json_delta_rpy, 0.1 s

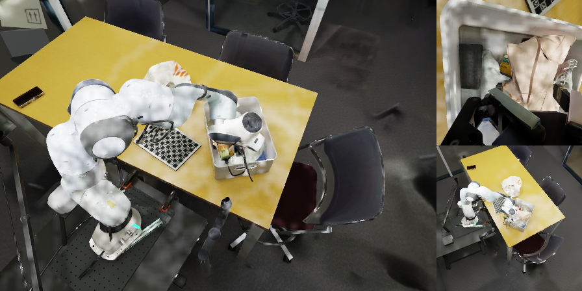R 514 -240 172, 27 29 -92, 64 65 40, 76. Camera -62 -489 1123, 47 26 -84, 52 -86 2

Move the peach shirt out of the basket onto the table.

{"arm": {"position": {"x": 3.6, "y": 4.7, "z": -14.3}, "rotation": {"roll": 0.0, "pitch": 0.1, "yaw": 0.6}}}
